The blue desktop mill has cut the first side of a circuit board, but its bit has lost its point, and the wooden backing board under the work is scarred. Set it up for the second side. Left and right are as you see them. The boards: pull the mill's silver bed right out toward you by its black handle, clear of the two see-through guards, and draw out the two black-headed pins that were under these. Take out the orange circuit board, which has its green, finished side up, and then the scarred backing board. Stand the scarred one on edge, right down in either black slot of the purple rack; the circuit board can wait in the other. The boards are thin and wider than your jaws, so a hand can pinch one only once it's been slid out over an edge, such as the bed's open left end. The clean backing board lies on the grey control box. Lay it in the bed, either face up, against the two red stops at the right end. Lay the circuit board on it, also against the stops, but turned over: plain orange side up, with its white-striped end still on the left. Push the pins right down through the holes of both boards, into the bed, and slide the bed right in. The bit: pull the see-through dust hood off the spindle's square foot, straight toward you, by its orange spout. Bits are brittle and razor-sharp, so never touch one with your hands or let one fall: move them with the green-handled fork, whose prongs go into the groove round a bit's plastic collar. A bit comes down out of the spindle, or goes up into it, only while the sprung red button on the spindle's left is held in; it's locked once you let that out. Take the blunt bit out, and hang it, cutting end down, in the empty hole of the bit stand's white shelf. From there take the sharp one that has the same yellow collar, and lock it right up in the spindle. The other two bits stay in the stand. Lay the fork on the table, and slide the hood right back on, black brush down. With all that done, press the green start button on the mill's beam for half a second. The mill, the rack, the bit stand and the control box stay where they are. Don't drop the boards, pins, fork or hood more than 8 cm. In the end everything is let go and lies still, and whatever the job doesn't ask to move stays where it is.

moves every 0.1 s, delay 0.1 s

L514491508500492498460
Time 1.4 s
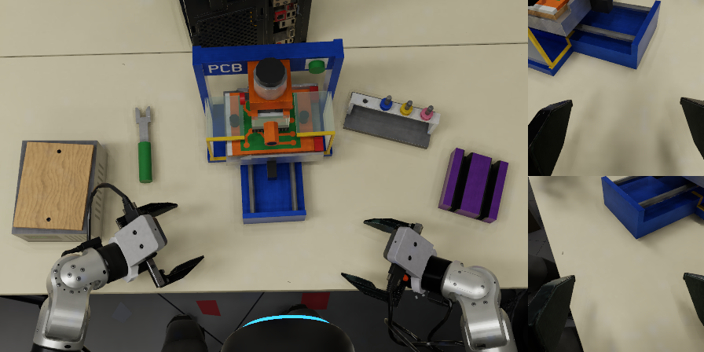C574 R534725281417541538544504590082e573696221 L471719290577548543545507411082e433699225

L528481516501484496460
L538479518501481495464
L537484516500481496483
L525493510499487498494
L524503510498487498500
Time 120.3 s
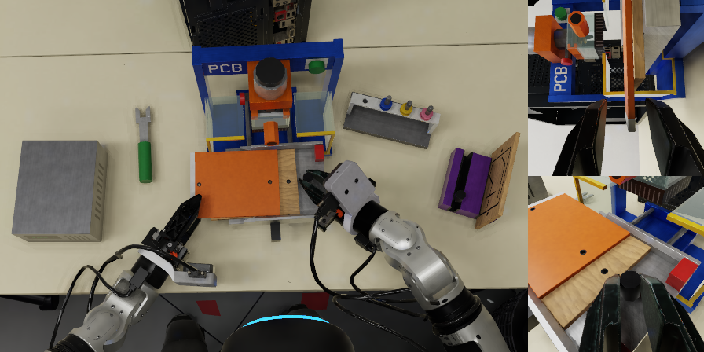C574 R514716306431536563568502574014e569699243 L476714299554499584497600503029e429693229

R502473501 L479500492
R501480501 L486500495
R498489499 L493501498
R497494499 L498501499
R497495499 L498502505498496500470
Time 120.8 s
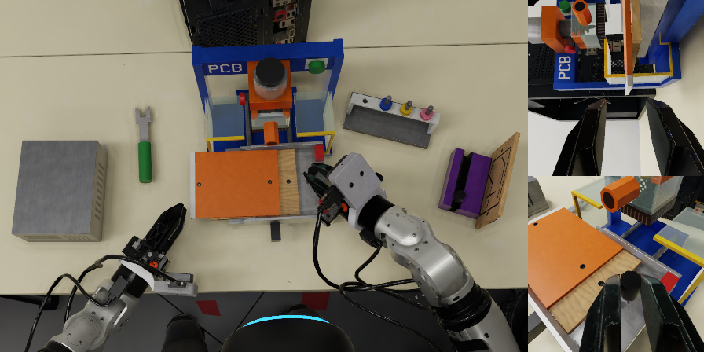C574 R516710307433537564569501572014e570696245 L470713297555499584497600504029e427689228

R497495499 L498503510498493500470
R497494500 L499502512499492500484
R497495500 L500501508499495500500
R497495500 L500502506499496500500
R498496499 L500502506499495500500
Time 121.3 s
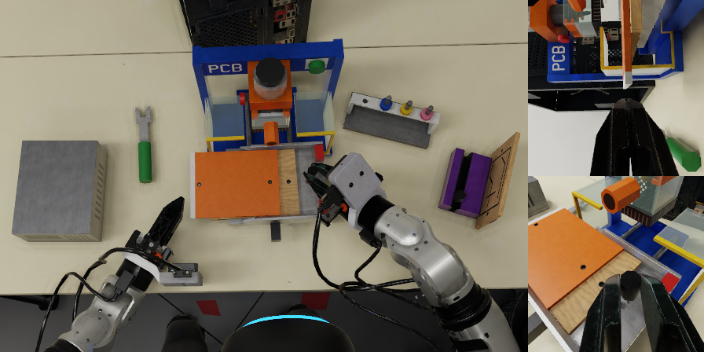C574 R516710307433537564569501572014e570696245 L470714300548499588497600502000e428692228

R498496500 L500502507499494499500
R498496500 L501502507499495500500
R498495500 L501502507499496500500
R498495500 L501502504
R498496500 L501502501
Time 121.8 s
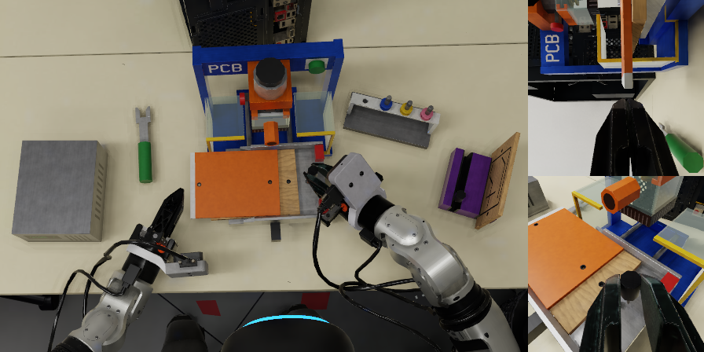C574 R516710307433537564569501572014e570696245 L469714303541500591498600502000e430694229

R497496500 L501502499
R497496499 L502501499
R497496499
R497496499
R497496499
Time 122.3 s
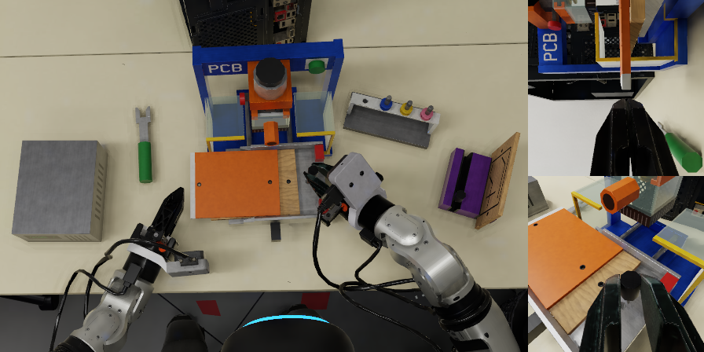C574 R516710307433537564569501572014e570696245 L469714304541500591497600501000e430695229

R497496499
R497496499
R497496499
R498496500
R498496500
R499498500
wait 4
L503500501500502500500
L506500502500504500500
L506500502500504500500
L506501501500504501500
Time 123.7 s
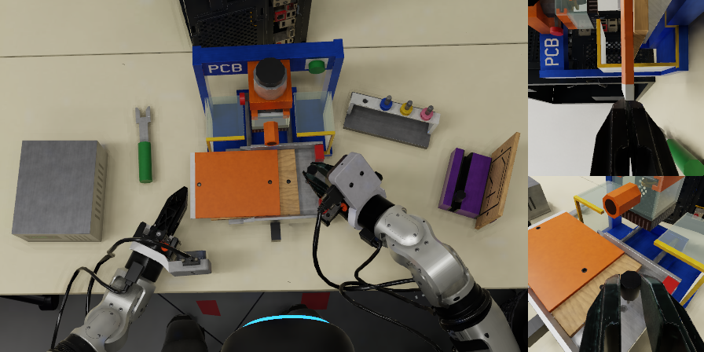C574 R515709307432536564569501573014e570696245 L471714304543500590498600501000e430695230

L506501501500504501500
L506501501500503501500
L506501501500503501500
L508501501500503501500
L507500501500503501500
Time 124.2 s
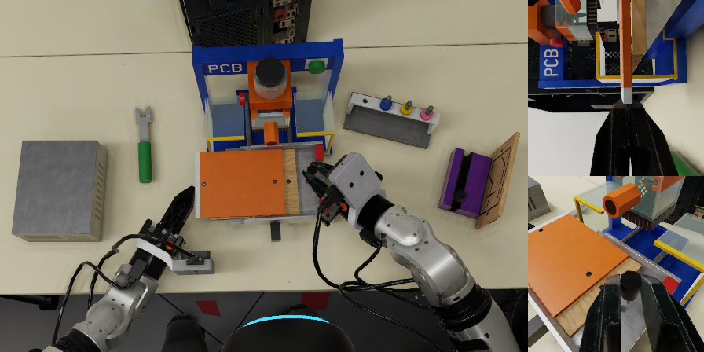C574 R515709307432536564569501573014e570696245 L474714304547500588498600501000e430695231

L507500501500503500500
L507501500500504501500
L507501501500503501500
L507501501500503501500
L507500501500503501500
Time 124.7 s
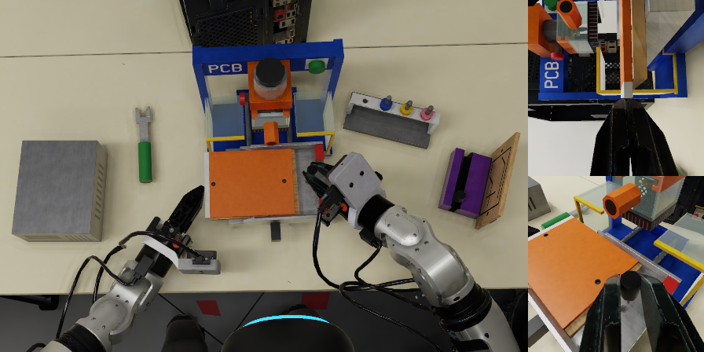C574 R515709307432536564569501573014e570696245 L477714304551501586498600501000e431695233

L506500501501503501500
L507500501501503500500
L508500501501504500500
L507500500500504500500
L507500500500504501500
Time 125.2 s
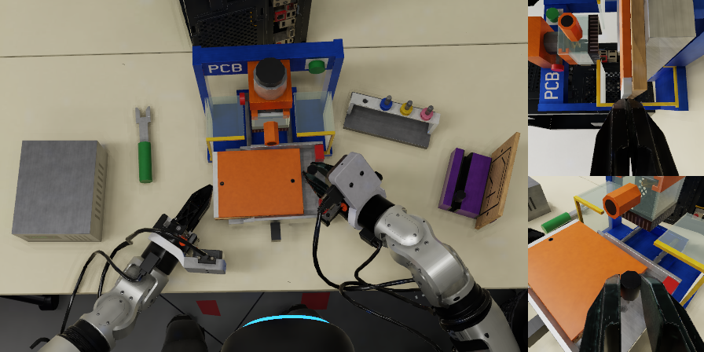C574 R515709307432536564569501573014e570696245 L480714305555500583498600501000e431696234

L508500501500503501500
L507500501500503501500
L507501501500503501500
L507501501500503501500
L507501501501503500500
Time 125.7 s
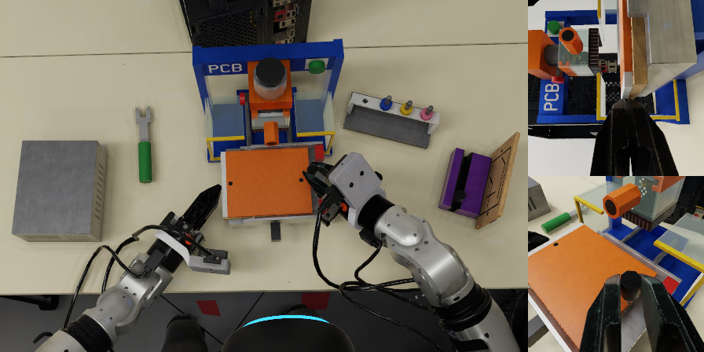C574 R515709307432536564569501573014e570696246 L483714305559501581498600501000e432697236

L507500500501503500500
L508500500501504501500
L508499501500503501500
L502500501
L500500500500500500500
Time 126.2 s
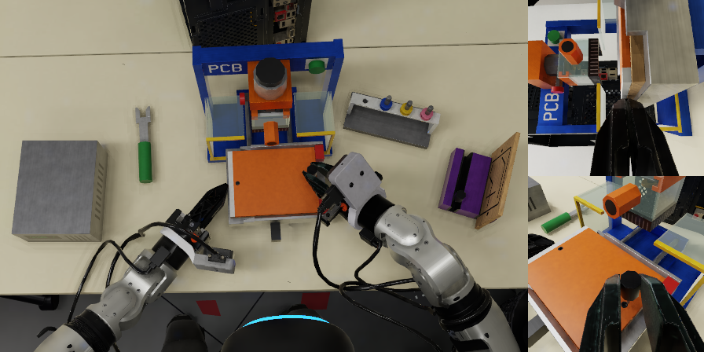C574 R515709307432536564569501573014e570696246 L485714305561501579497600501000e432697237

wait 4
R499501499
R497502499500499500490
R497505499
R498508499
R500509499
R501511498
